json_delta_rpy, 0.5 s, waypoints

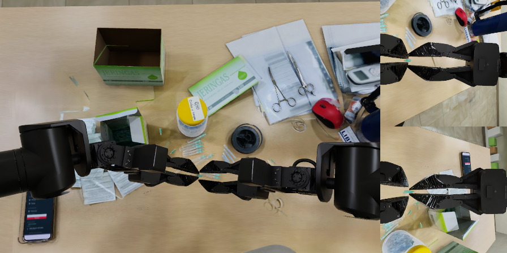R 285 17 170, 7 76 -64, 100 -9 1, 16. L 287 39 176, -6 -77 -64, -100 8 0, 5. Camera 207 46 967, 24 1 -97, 4 -100 0

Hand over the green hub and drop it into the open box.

{"right": {"position": {"x": -0.8, "y": -29.1, "z": 2.1}, "rotation": {"roll": 0.0, "pitch": 0.5, "yaw": 0.4}, "grip": 0.27}, "left": {"position": {"x": 20.8, "y": 82.7, "z": -2.7}, "rotation": {"roll": 8.9, "pitch": -2.7, "yaw": 4.4}, "grip": 0.00}}
